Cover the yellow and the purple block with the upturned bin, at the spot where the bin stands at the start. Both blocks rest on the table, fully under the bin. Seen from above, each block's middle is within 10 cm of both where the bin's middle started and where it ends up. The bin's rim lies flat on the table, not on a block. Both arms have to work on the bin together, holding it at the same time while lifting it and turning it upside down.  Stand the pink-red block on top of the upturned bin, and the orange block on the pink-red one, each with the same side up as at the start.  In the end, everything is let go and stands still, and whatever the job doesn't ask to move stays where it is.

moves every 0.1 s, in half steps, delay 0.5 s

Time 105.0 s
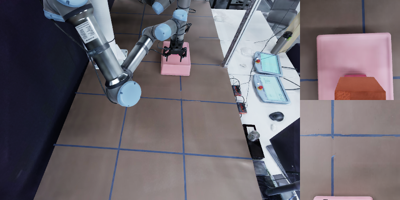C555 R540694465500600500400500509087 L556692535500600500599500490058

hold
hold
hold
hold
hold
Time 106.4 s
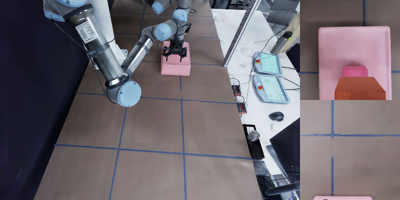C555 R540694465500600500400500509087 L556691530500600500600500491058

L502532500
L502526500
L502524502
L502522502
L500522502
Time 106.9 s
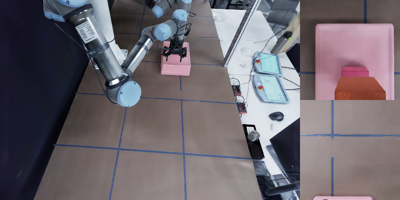C555 R540694465500600500400500509087 L556697530500600500600500493058

L500522502
L500520502
L500518502
L500516502
L500516502
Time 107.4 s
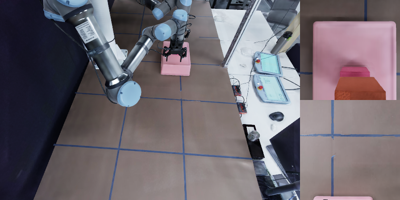C555 R540694465500600500400500509087 L556701529500600500600500493058

L500514504
L502514504
L502512504
L502512504
L500512502
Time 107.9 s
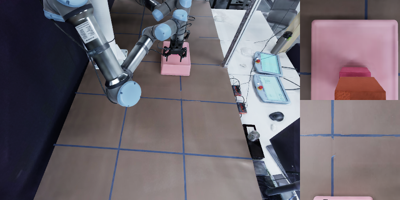C555 R540694465500600500400500509087 L556703529500600500600500493058

L500512502
L500512502
L500512502
L500512504
L500512504
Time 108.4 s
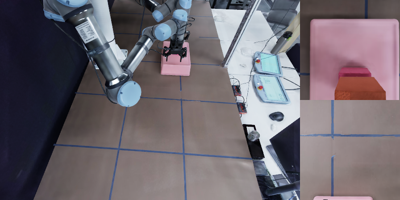C555 R540694465500600500400500509087 L557704529500600500600500493058

L500510504
L500508504
L500506502
L500504502
L500504502
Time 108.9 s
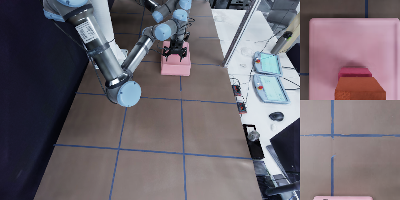C555 R540694465500600500400500509087 L557706529500600500600500493058

hold
hold
L500500502500498500530
L500500502500498500530
L500498500500498500530
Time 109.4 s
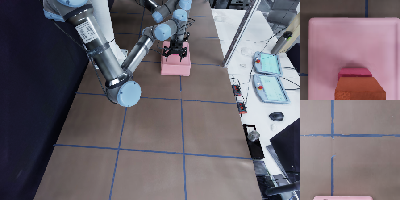C555 R540694465500600500400500509087 L557707529500600500600500493058

L500498500500500500530
L500486500500500500527
L500474498500500500511
L500462498
L502452498
L504446496
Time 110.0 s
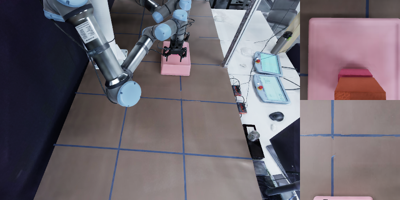C555 R540694465500600500400500509087 L557707530500600500600500494068

L504444496
L504444496
L502444496
L502444496
L502444498
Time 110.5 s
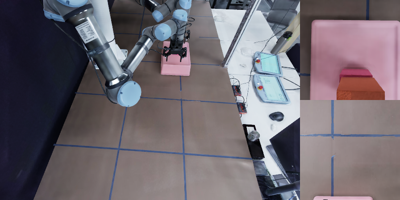C555 R540694465500600500400500509087 L556704530500600500600501494087

L502444498
L502444498
L502444496
L502444496
L502456496
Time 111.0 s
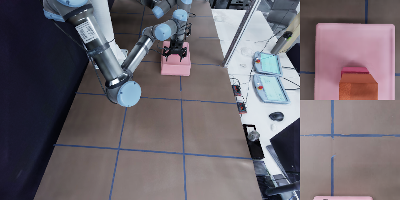C555 R540694465500600500400500509087 L556697530499600500600501494087

L502468496
L502480498
L502486498
L502492498
L502496498
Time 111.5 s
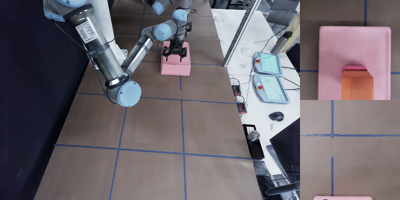C555 R540694465500600500400500509087 L556689530499600500600501494087

hold
hold
hold
hold
hold
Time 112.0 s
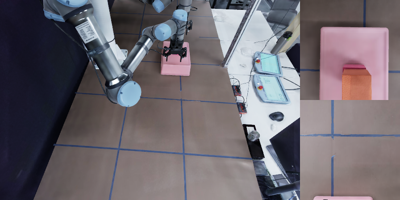C555 R540694465500600500400500509087 L557686530500600500600500494087

hold
hold
hold
hold
hold
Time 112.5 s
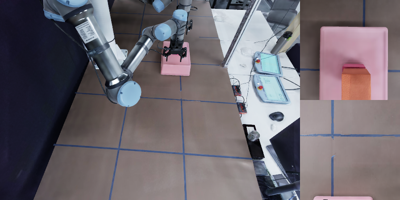C555 R540694465500600500400500509087 L557686529500600500600500494087

hold
hold
hold
hold
hold
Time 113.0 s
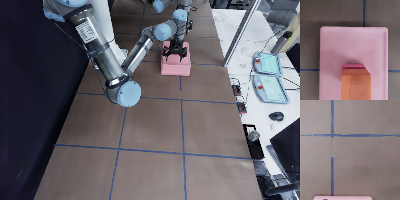C555 R540694465500600500400500509087 L557686529500600500600500494087

done
